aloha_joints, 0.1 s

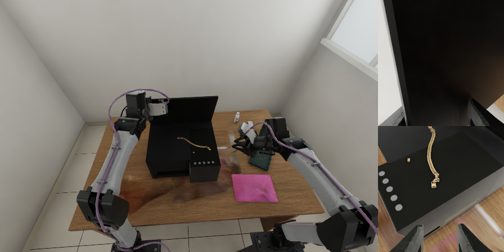R joints 8 79 74 -42 -39 -34, 339 -155 290, 44 70 -56, 84 -54 -1, 26. L joints -11 99 108 -30 -10 86, 514 240 410, 93 0 -36, -36 0 -93, 41. Camera -80 76 898, 67 -3 -74, -6 -100 -1
[-0.194, 1.727, 1.877, -0.522, -0.183, 1.496, 0.45, 0.138, 1.377, 1.286, -0.730, -0.684, -0.585, 0.29]

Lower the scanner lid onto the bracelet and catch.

[-0.213, 1.578, 1.633, -0.416, -0.203, 1.501, 0.44, 0.071, 1.307, 1.226, -0.767, -0.616, -0.532, 0.30]
